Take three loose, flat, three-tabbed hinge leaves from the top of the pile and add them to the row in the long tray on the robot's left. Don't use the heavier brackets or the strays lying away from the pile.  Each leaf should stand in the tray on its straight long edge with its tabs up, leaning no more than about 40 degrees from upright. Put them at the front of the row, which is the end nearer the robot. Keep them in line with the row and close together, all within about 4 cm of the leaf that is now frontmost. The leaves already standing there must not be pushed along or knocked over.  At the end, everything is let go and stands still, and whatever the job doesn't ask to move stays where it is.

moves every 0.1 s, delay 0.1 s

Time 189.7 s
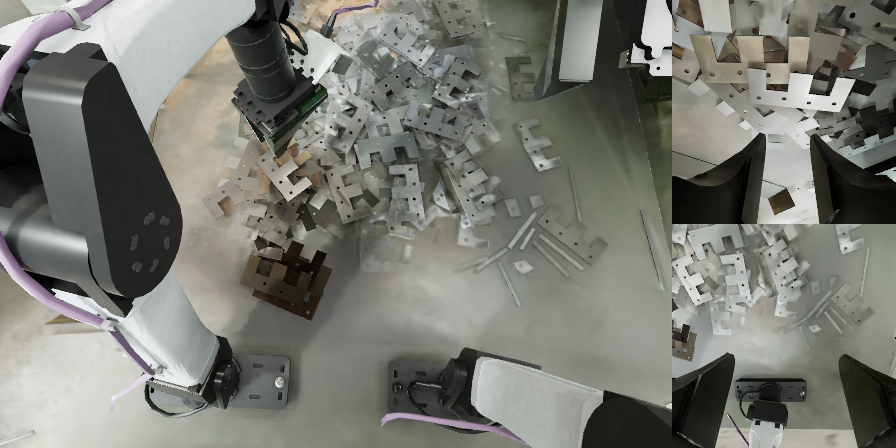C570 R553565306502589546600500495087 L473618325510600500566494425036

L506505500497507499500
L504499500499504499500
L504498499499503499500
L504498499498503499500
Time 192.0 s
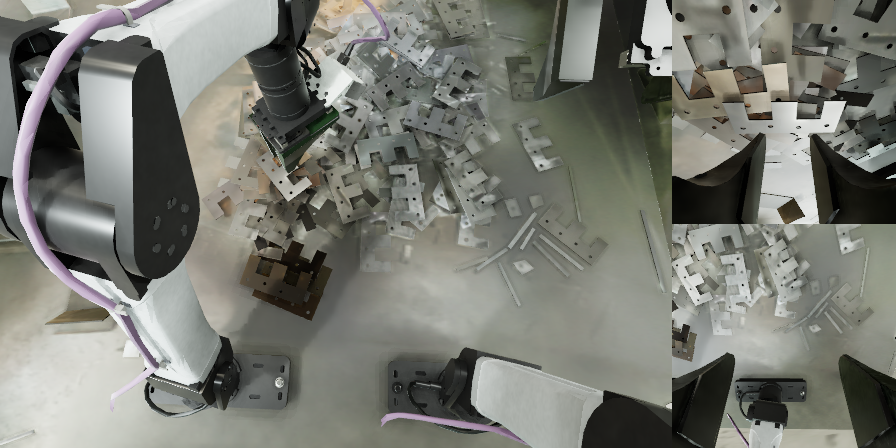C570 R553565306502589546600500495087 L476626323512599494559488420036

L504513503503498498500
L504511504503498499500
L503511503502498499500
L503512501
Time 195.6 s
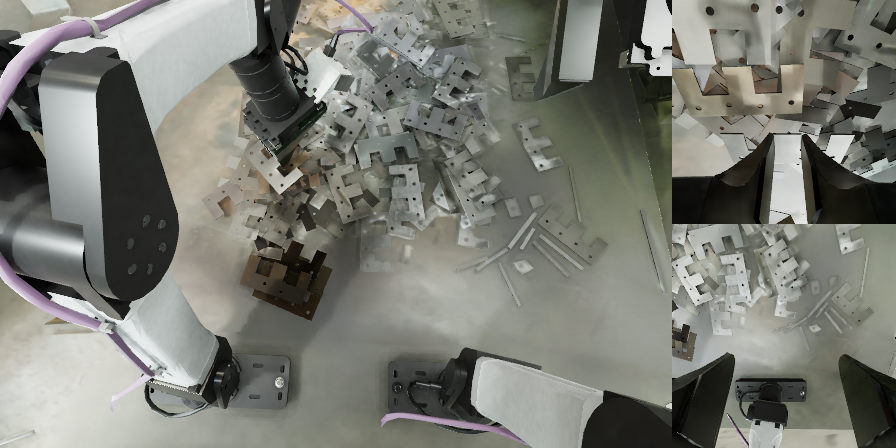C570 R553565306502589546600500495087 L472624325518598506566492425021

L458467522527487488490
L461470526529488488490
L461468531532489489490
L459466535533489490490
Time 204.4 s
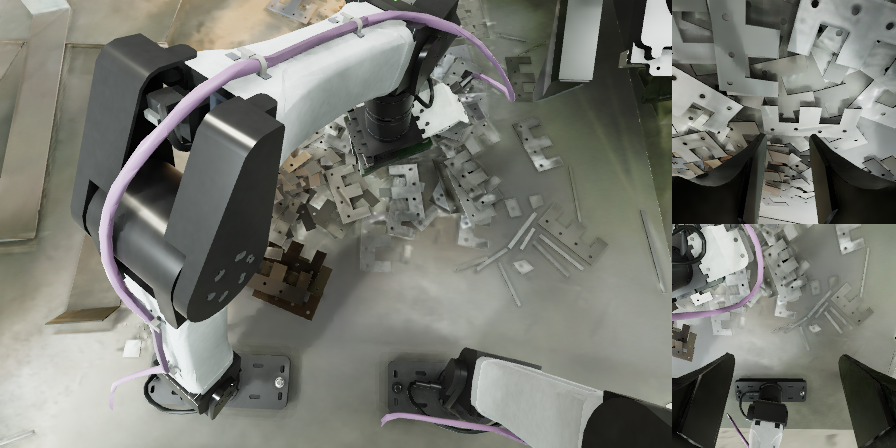C570 R553565306502589546600500495087 L508627322509599509531506405035

L480498479491499509500
L481497481492499508500
L482497483492499508500
L482497483492499508500
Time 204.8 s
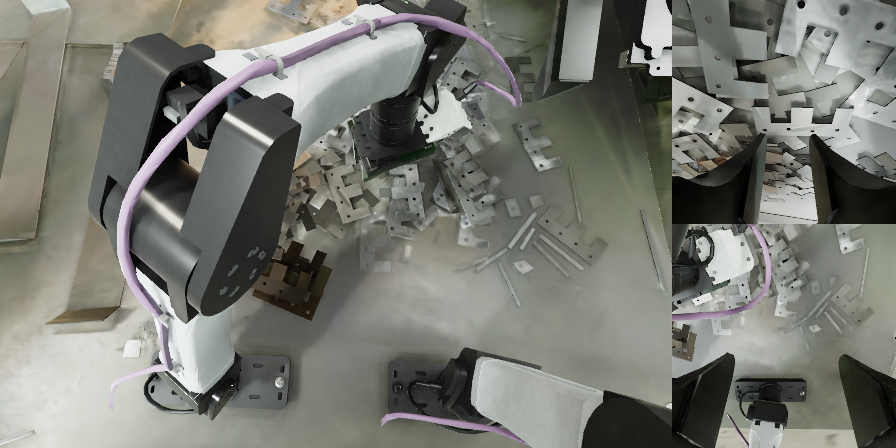C570 R553565306502589546600500495087 L508628320507600506531504405035

L484497484493499507500
L486499486494499506500
L489500489495500505500
L493500492497500503500
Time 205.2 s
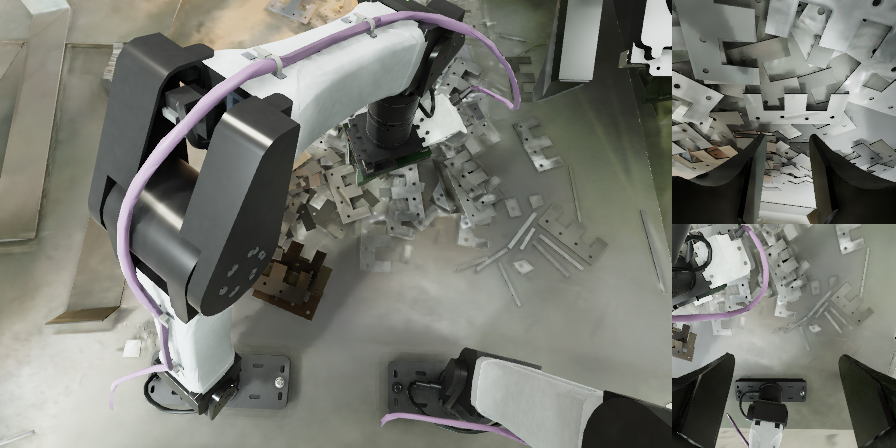C570 R553565306502589546600500495087 L505627318502600502531502405035

L496500495
L498501498
hold
hold
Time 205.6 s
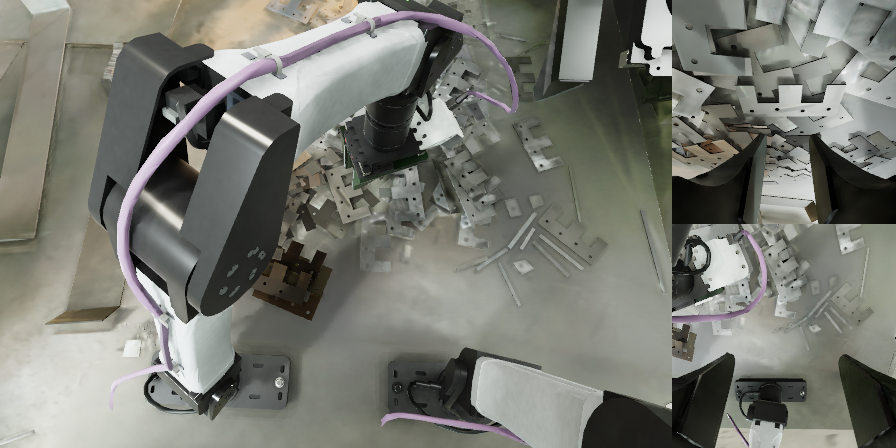C570 R553565306502589546600500495087 L504627316500600500531500405035

hold
L501507499500500498500
L502514498501499497500
L504520499502499496500
L508520503504499494500
L510515507505499493500
L511513509505499493500
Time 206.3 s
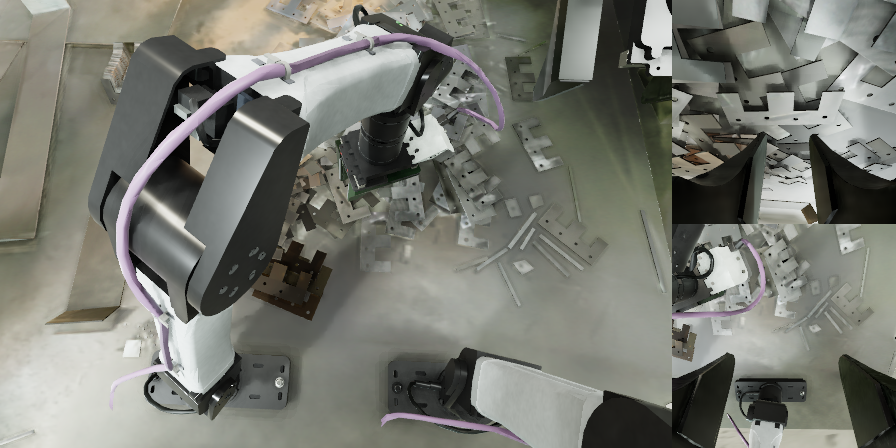C570 R553565306502589546600500495087 L502633314499600498532499405035

L511511509505500494500
L511510507504500494500
L510510506503500495500
L509509505502500495500
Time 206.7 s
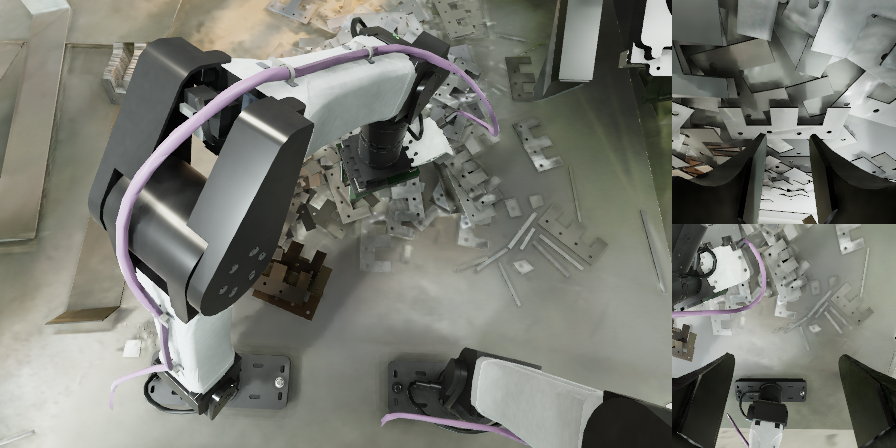C570 R553565306502589546600500495087 L503635315500600501532500405035

L508509505502500496500
L507510504501500496500
L507510503501500496500
L507511503501500496500
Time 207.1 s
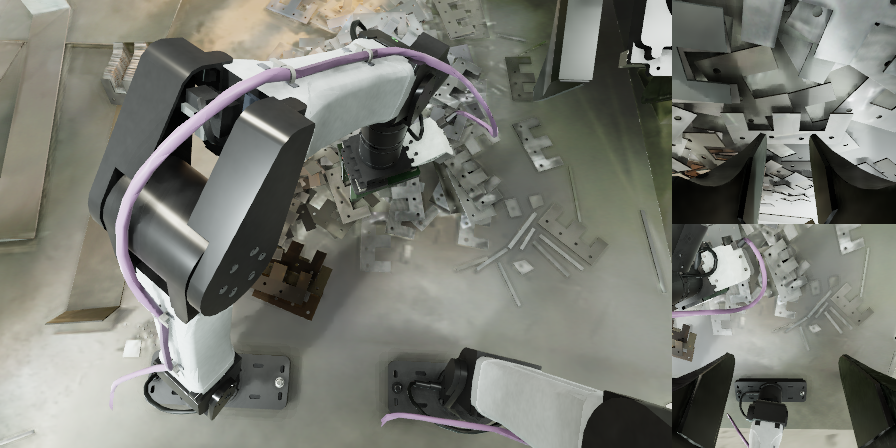C570 R553565306502589546600500495087 L503636315501600502532501405035

L507511503501500497500
L507511503501500497500
L507510503500500497500
L506509503500500497500
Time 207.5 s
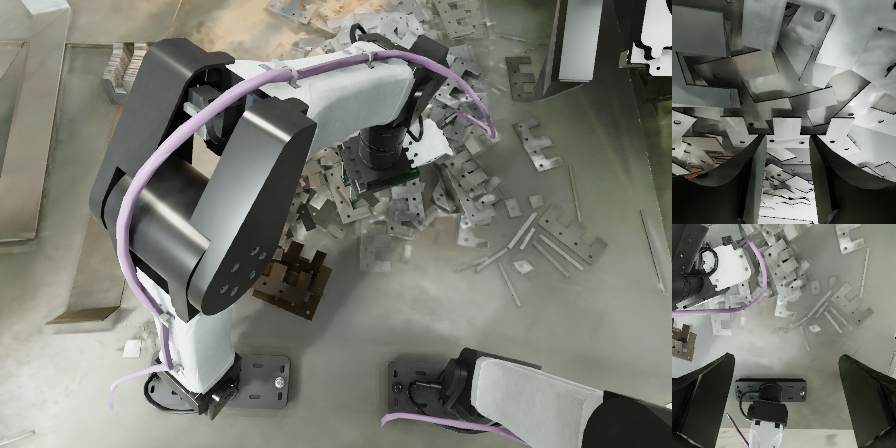C570 R553565306502589546600500495087 L503637315502600502532502405035

L506508502500500497500
L506507502501500497500
L506507502501500497500
L505506502500500497500
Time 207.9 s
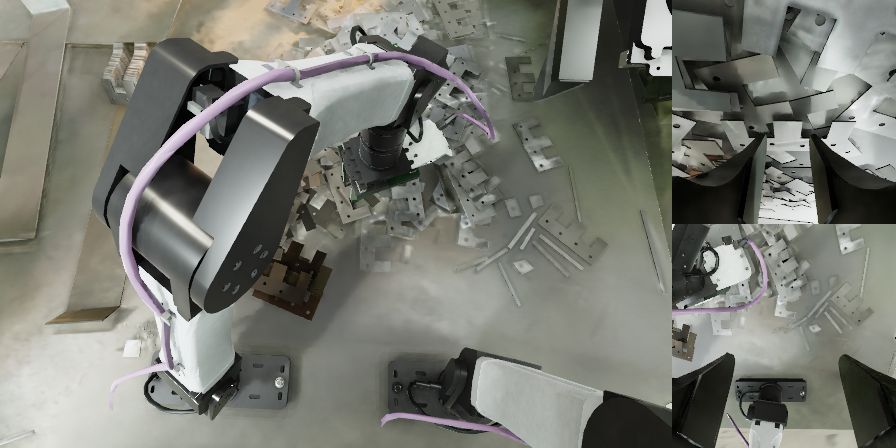C570 R553565306502589546600500495087 L503638316502600502532502405035

L505504502
L504502501
L502500500
hold
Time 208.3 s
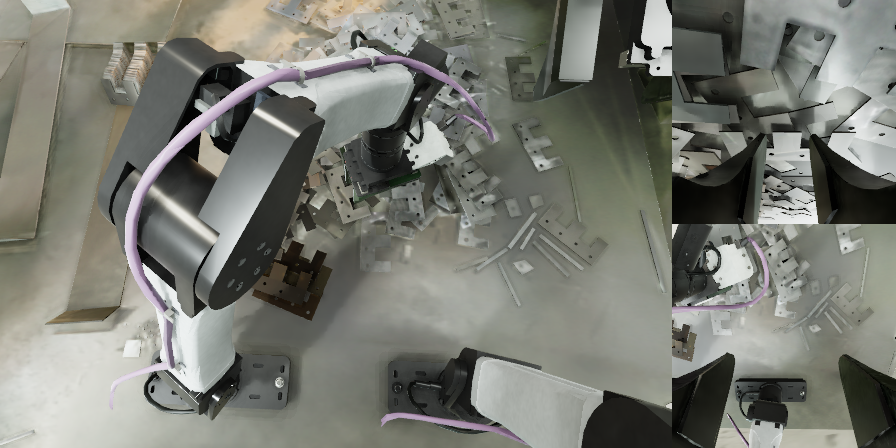C570 R553565306502589546600500495087 L505639316504600502532501405035

hold
L501499500500500499464
L501499500500500499464
L501500499500500499479
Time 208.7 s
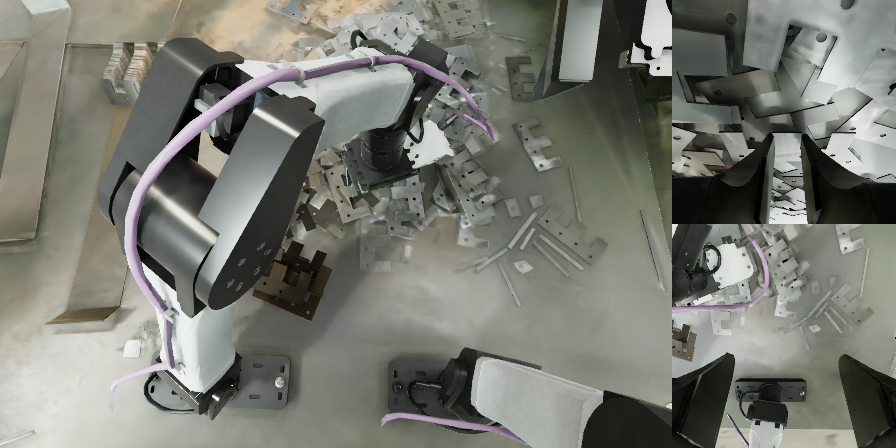C570 R553565306502589546600500495087 L505639316504600503532501405021

L500499499500500500479
L500500499500500500479
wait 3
L499488499
L499477498
L489464501504496497490
L479451505507492494490
L465447512514487490490
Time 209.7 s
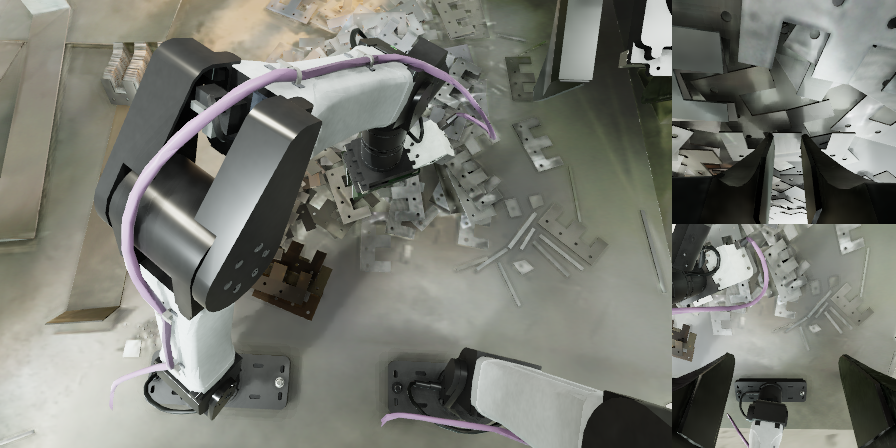C570 R553565306502589546600500495087 L505637316506600503533501405021

L451452515517482489490
L447463516519480488490
L453468522521480486490
L457467527524481484490
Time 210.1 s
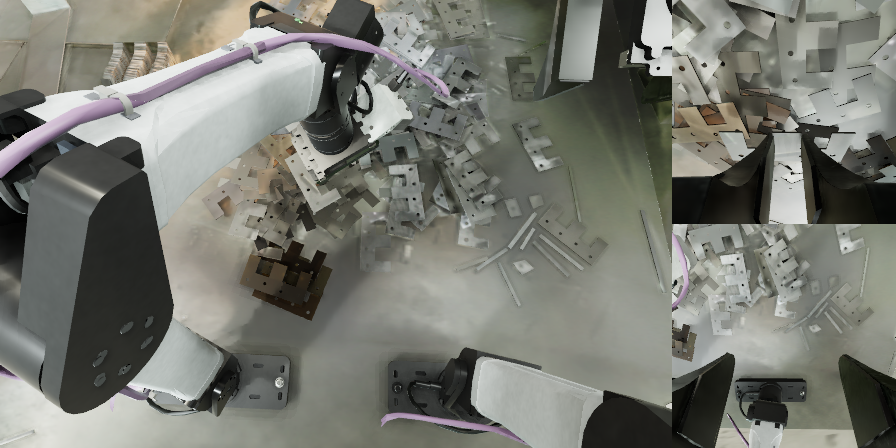C570 R553565306502589546600500495087 L488625317515597517551507414021

L459465531526482484490
L458465533526482484490
L458465534526483484490
L456467534526483484490
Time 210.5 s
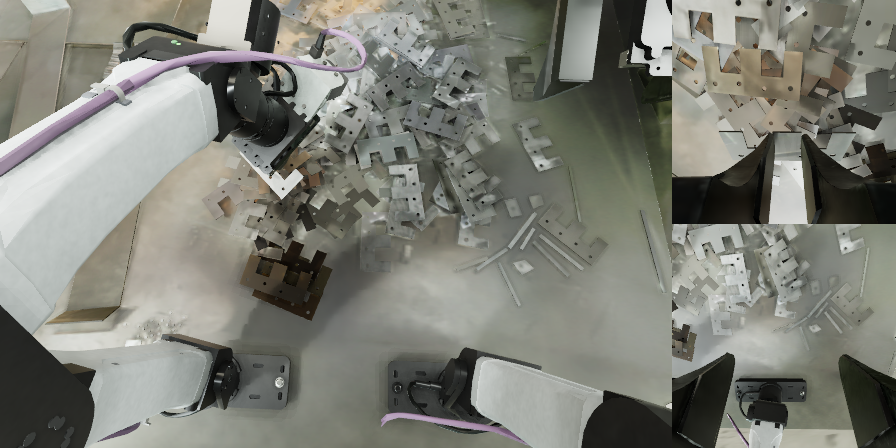C570 R553565306502589546600500495087 L472619322522589539570513430021

L454468534527483485490
L452468535527484486490
L451468537528485487490
L447469539528486488490
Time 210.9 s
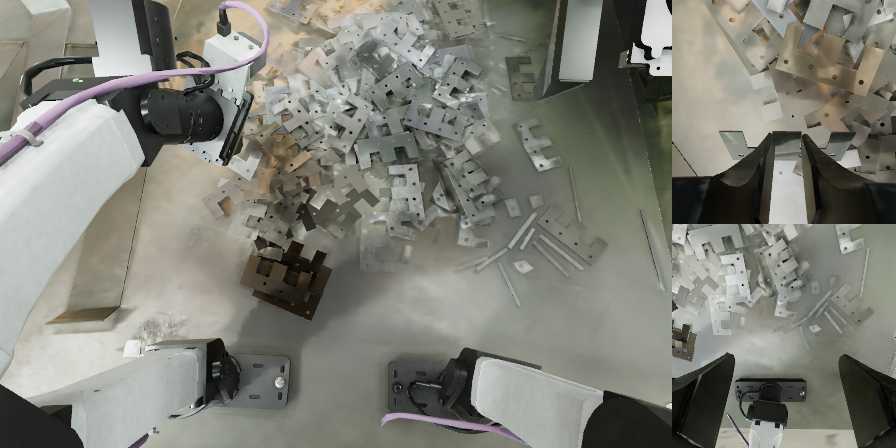C570 R553565306502589546600500495087 L455616327524578558586512450021

L445471539528486488490
L443474539527487490490
L442480539525488491490
L443487537522490492490
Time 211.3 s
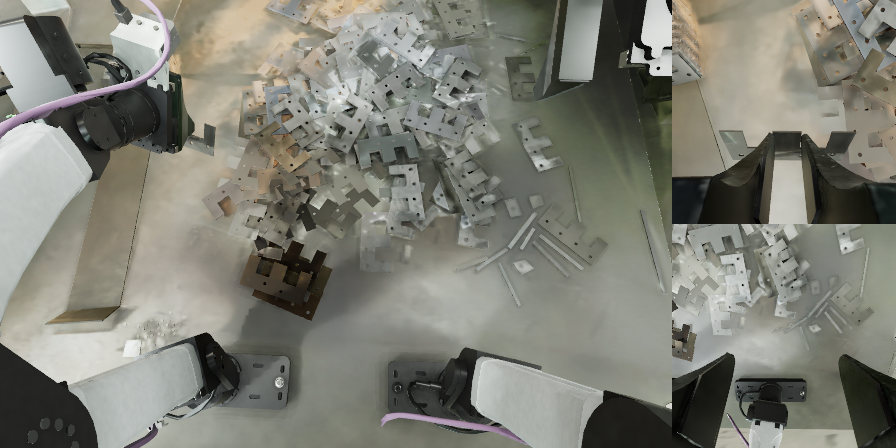C570 R553565306502589546600500495087 L436614334519562576595507470021

L443489536522491494490
L445490535521493496490
L445490535520494498490
L446489535518495500490
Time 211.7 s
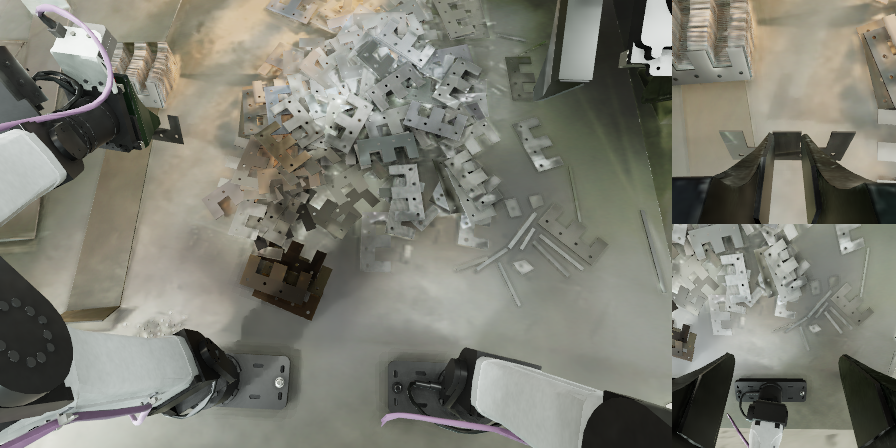C570 R553565306502589546600500495087 L419620340515552584599498483021

L445486536518496502490
L450480535518497504490
L456480531516498505490
L470477525513499506490
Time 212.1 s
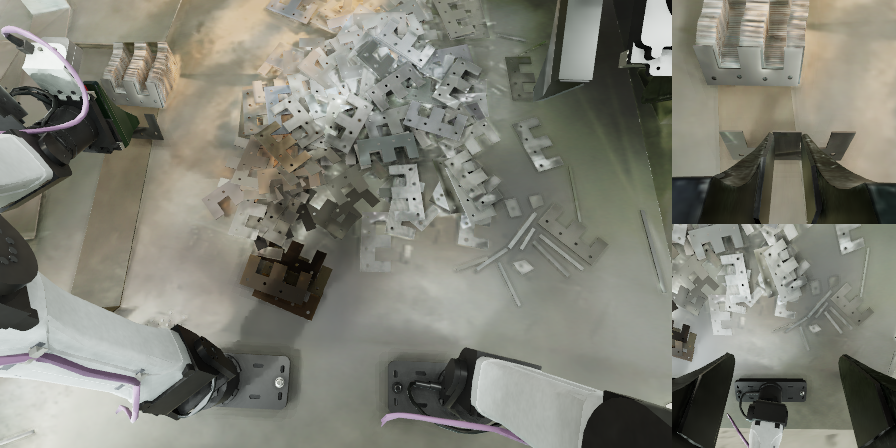C570 R553565306502589546600500495087 L406626345513545588599493489021

L480475520511500506490
L486473517510501507490
L486474516509500506490
L486475515509500507490
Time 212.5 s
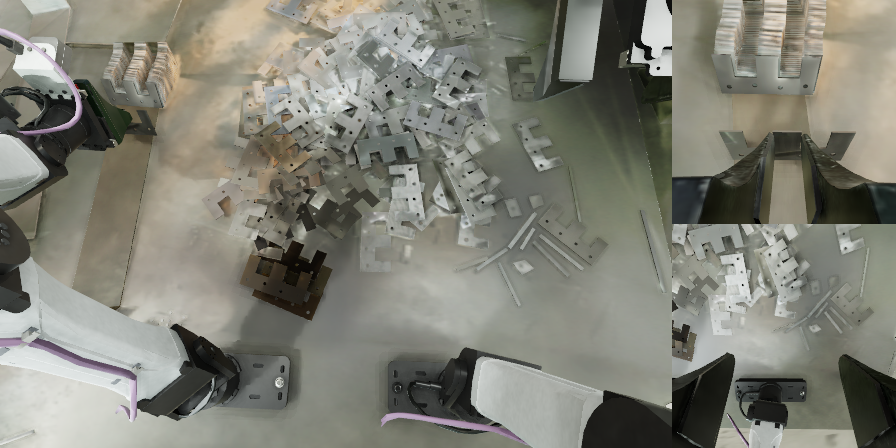C570 R553565306502589546600500495087 L403627347513542590599493489021

L486476515508500507490
L488480512507500506490
L492488507504499504490
L496496502
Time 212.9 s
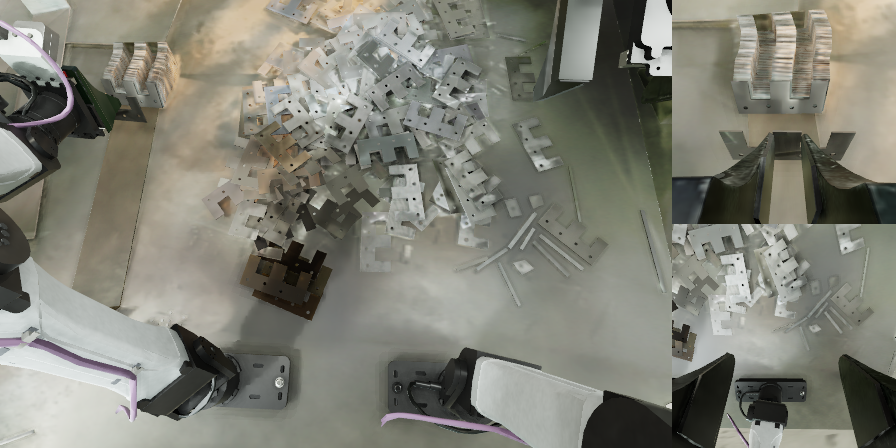C570 R553565306502589546600500495087 L400621351511537592599499488021

hold
hold
L499502500
hold
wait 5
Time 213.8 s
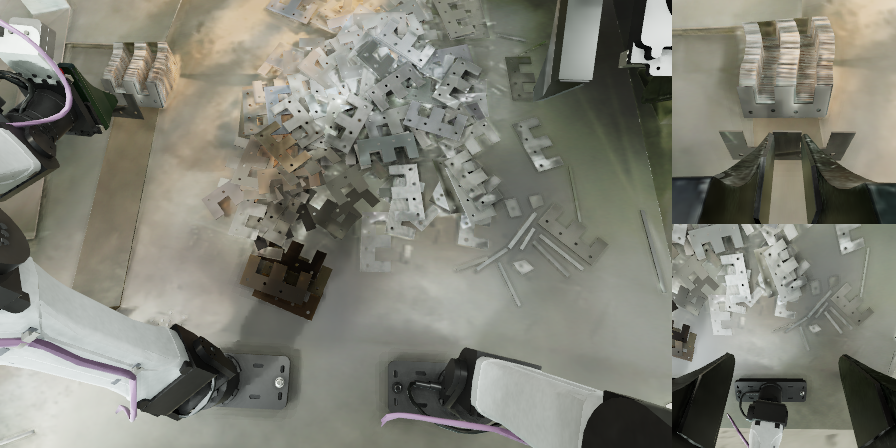C570 R553565306502589546600500495087 L400620351510536593599500489021

hold
hold
hold
hold
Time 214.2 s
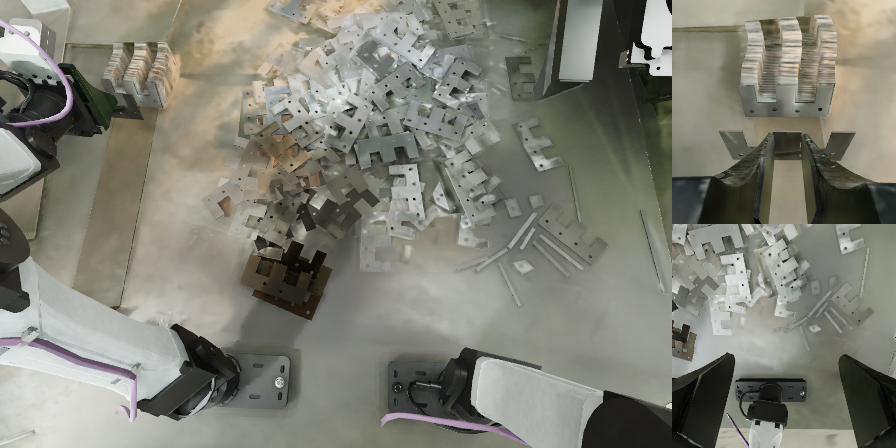C570 R553565306502589546600500495087 L399621351510536593599500489021

L502504508501501499490
L503508516502501499490
L504511523503500498490
L505509525503500499490
L506504524504500500490
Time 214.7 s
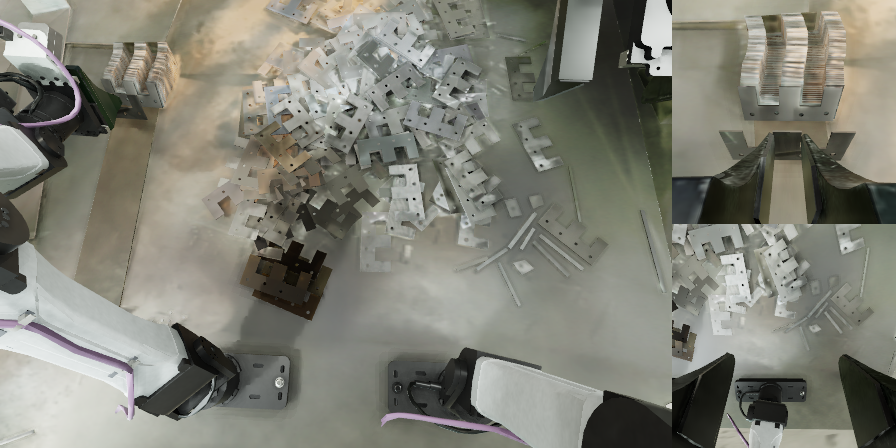C570 R553565306502589546600500495087 L399625354510537593599498490021

L503500521504500501490
L501499517504499501490
L501500514
L502500512
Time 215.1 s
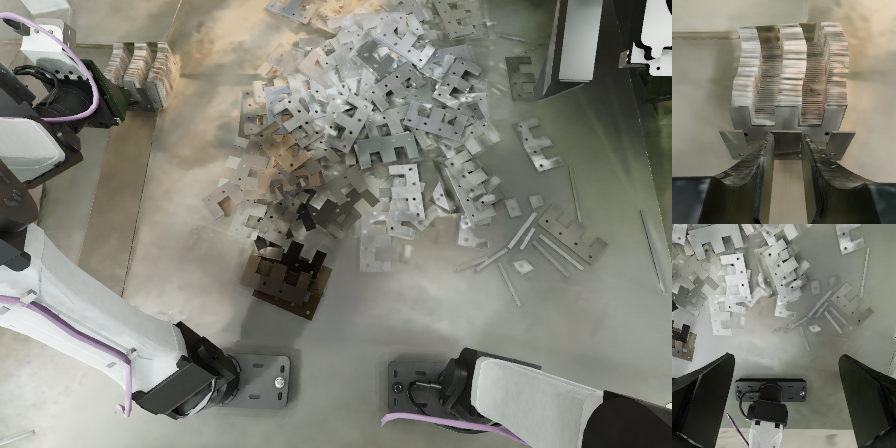C570 R553565306502589546600500495087 L400627360510535593599498490021

L502501511
L502501510
L502502507
L503502505
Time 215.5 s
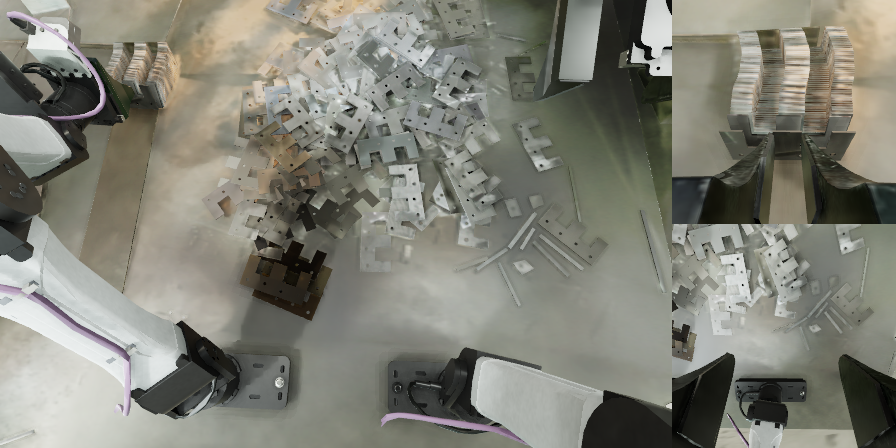C570 R553565306502589546600500495087 L400629362509534593600498491021

L503501504
L503500504
L503500503
L504499503
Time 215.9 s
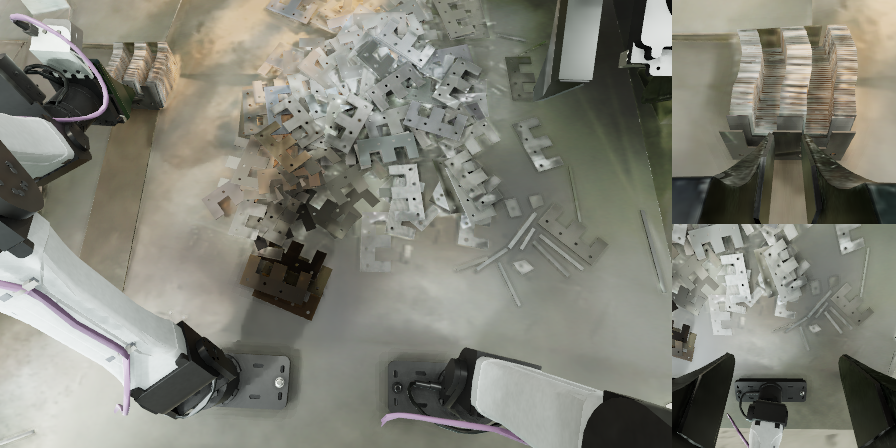C570 R553565306502589546600500495087 L400630363509534594600499491021

L504499503
L504499503
L504499503
L503499502
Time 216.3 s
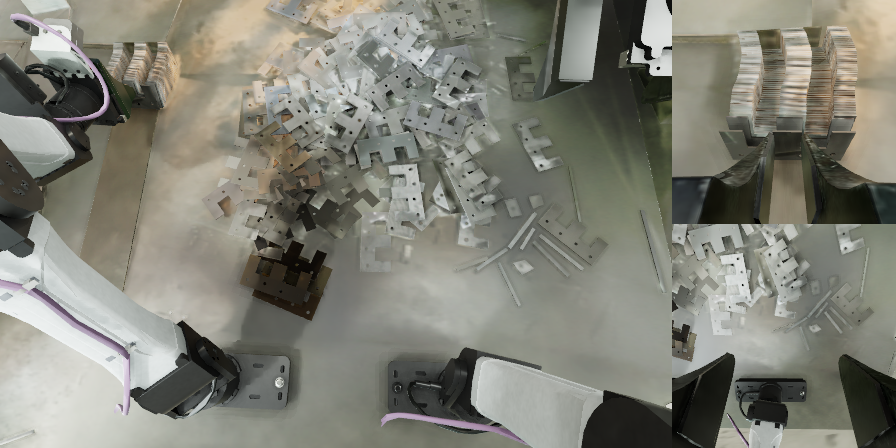C570 R553565306502589546600500495087 L400630363509533594600499491021

hold
hold
hold
hold
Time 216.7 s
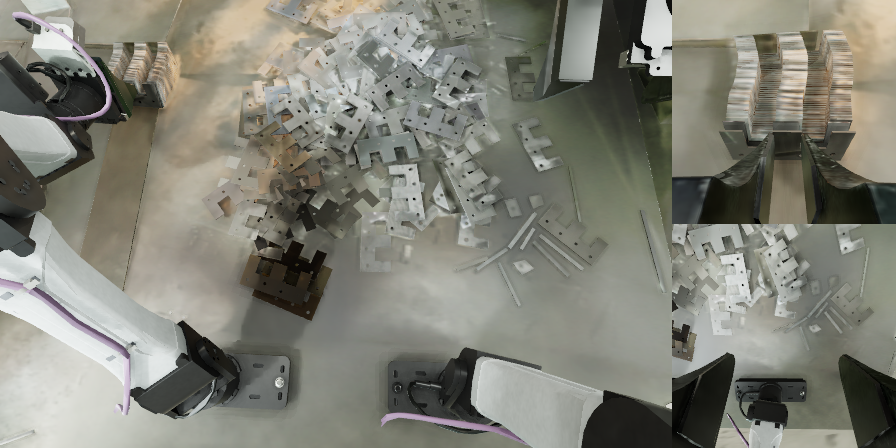C570 R553565306502589546600500495087 L400629364510533594600499490021

L500501499499500500515
L500501499500500500515
L500501499500500500514
hold
L500502499
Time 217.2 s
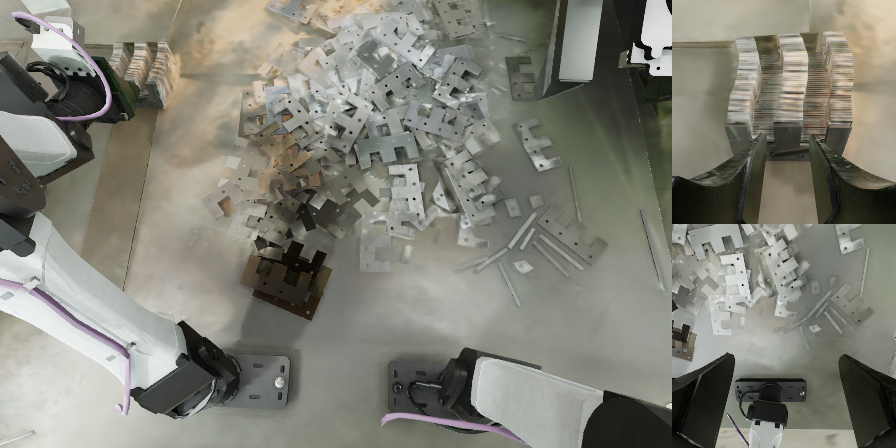C570 R553565306502589546600500495087 L400629364509532594600499490035

L500503499
L500498490
L499494480
L511487473495496496500
L524477469493493494500
L538465471490487492500
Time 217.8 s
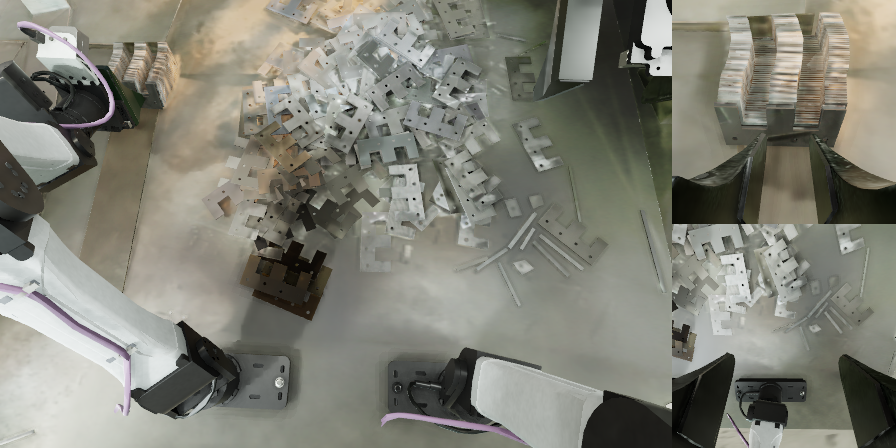C570 R553565306502589546600500495087 L402630359509536593600496492035

L548466473486482489500
L558479473481480486500
L557492468477477483500
L553503461475474482500
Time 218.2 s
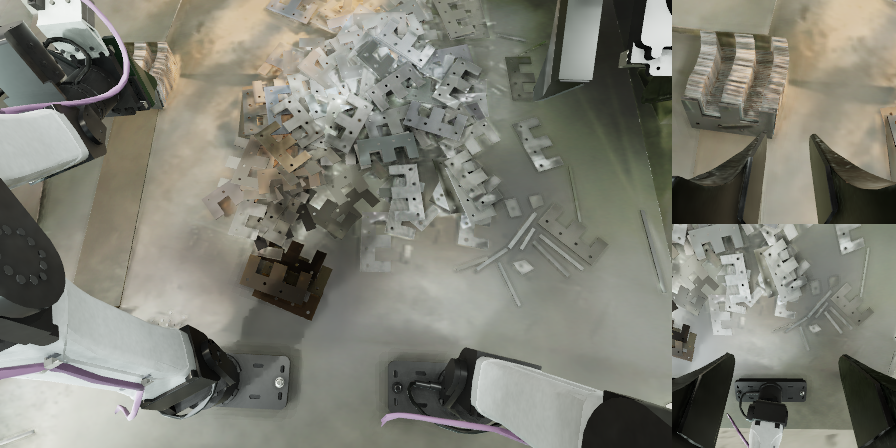C570 R553565306502589546600500495087 L418616356501541591599490504035

L551507456473471482500
L551509454473471483500
L551508455473471484500
L548503457475470485500
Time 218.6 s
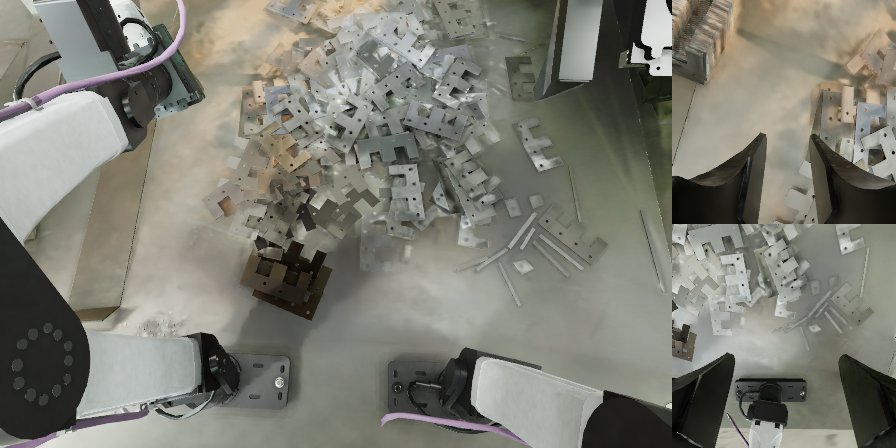C570 R553565306502589546600500495087 L439615349493561579594477526035

L547496460477470487500
L548495459478469488500
L548497458478469488500
L548503457477469488500
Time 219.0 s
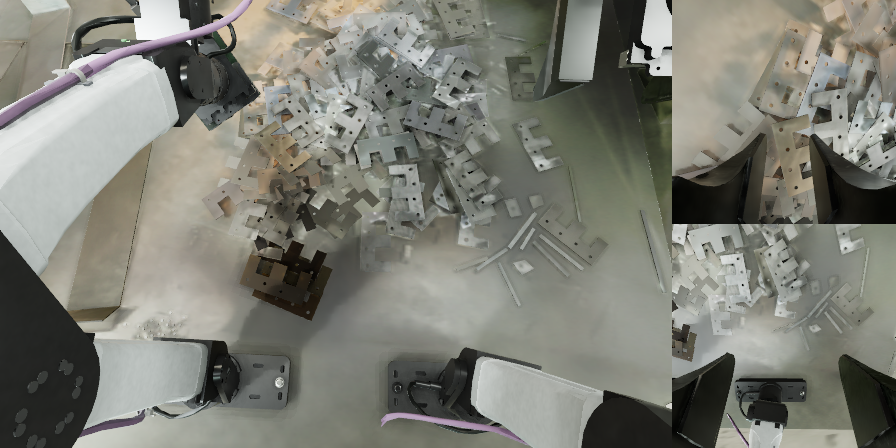C570 R553565306502589546600500495087 L460614342488576563582472550035

L547511455475470489500
L548518453473470489500
L549517452473470490500
L549516453474471490500
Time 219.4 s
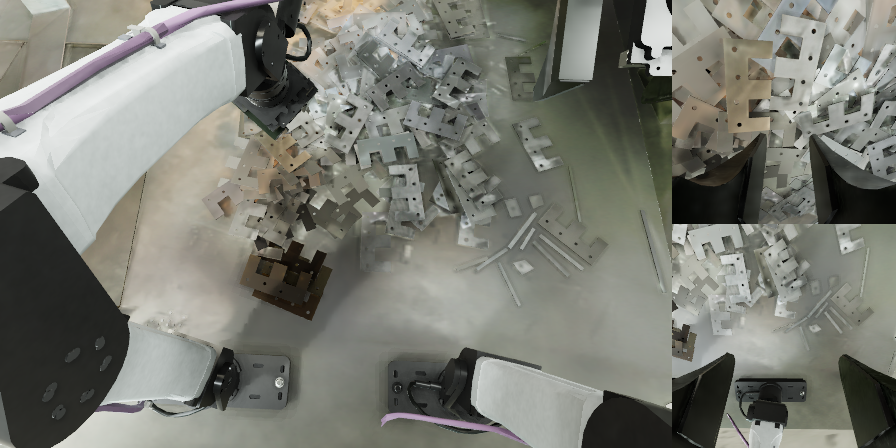C570 R553565306502589546600500495087 L481616335488588545564472571035

L550515454474471490500
L551516453474472490500
L553517453473472490500
L548516455474475491500
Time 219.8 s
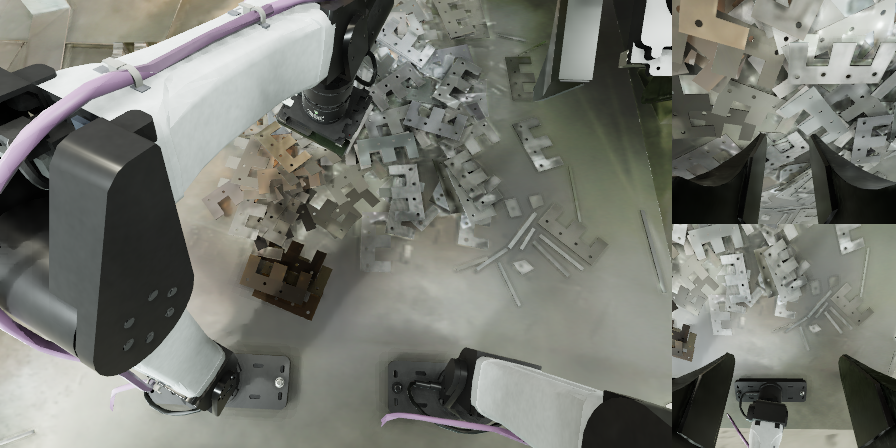C570 R553565306502589546600500495087 L501620327492596526543479588035

L543514457476477492500
L530510463479480494500
L521507467482484496500
L507503474485489499500
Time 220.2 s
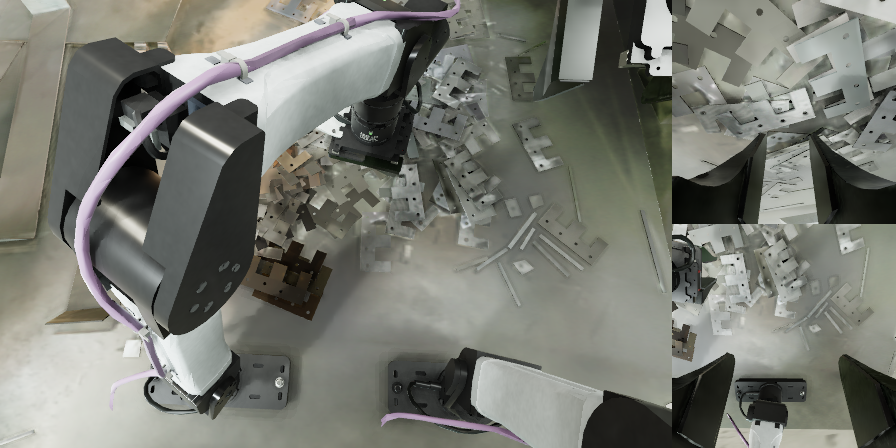C570 R553565306502589546600500495087 L518625320500599511524490596035

L498501478488493501500
L492499480490496503500
L490499481490498504500
L489499481491499505500
